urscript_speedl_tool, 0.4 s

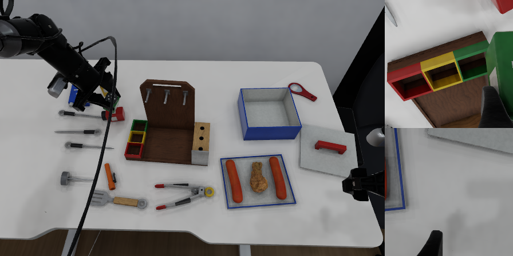R 347 478 188, 1 94 33, 100 0 -4, 87. L -207 511 431, 41 91 3, 31 -17 94, 32. Camera 634, 0 83 56, 100 0 0

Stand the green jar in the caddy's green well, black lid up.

speedl(in_tool([0.000, 0.000, 0.000, 0.00, 0.00, 0.00]), a=5) # right
rq_move(31) # right
speedl(in_tool([-0.058, -0.002, 0.115, -0.01, -0.69, -0.51]), a=5) # left
rq_move(255) # left
